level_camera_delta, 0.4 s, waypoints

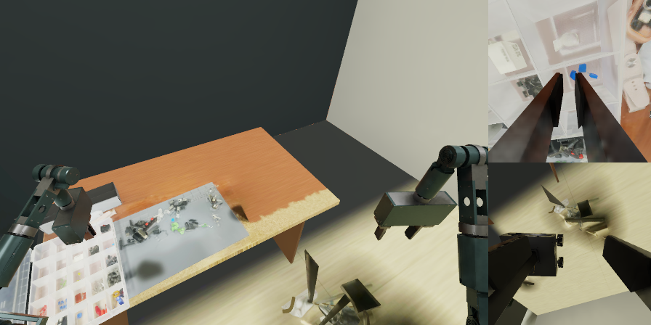R 424 585 363, 1 100 -1, 100 -1 2, 80. L -514 694 424, 0 100 -2, -28 2 96, 12. Base. Camera 725, 0 66 75, 100 0 0

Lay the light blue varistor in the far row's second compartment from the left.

R500500500500500500500 L536437517503501499499 B500500500
